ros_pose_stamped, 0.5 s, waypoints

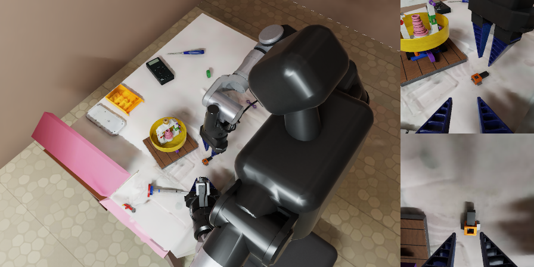R 279 -41 57, 4 5 -100, -98 22 -3, 30. L 225 80 97, 65 -68 -34, -72 -69 0, 32. Camera -42 415 1153, 32 -39 -86, -78 -62 -1
right_pose: {position: {x: 0.2794, y: -0.0412, z: 0.0574}, orientation: {x: -0.626, y: 0.779, z: 0.005, w: 0.032}}
right_gripper: {position: 0.0300}
left_pose: {position: {x: 0.2247, y: 0.0796, z: 0.0965}, orientation: {x: 0.753, y: -0.320, z: 0.529, w: 0.226}}
left_gripper: {position: 0.0317}

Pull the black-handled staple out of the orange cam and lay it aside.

right_pose: {position: {x: 0.2735, y: -0.0425, z: 0.0510}, orientation: {x: -0.600, y: 0.799, z: 0.024, w: 0.035}}
right_gripper: {position: 0.0301}
left_pose: {position: {x: 0.2247, y: 0.0795, z: 0.0966}, orientation: {x: 0.753, y: -0.320, z: 0.529, w: 0.226}}
left_gripper: {position: 0.0325}
